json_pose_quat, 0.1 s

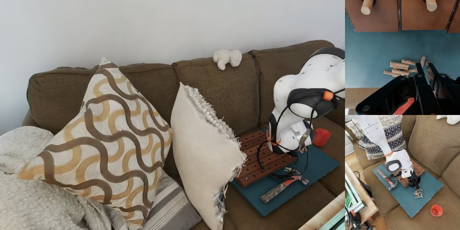R 452 -266 74, 1 -58 -81, 100 2 0, 13. Camera 1 733 880, 70 -37 -60, -43 -90 5
{"arm": {"position": [0.452, -0.266, 0.074], "rotation": [0.217, 0.666, 0.681, -0.216], "gripper": 0.013}}

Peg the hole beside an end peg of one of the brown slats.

{"arm": {"position": [0.452, -0.270, 0.066], "rotation": [0.215, 0.668, 0.679, -0.214]}}
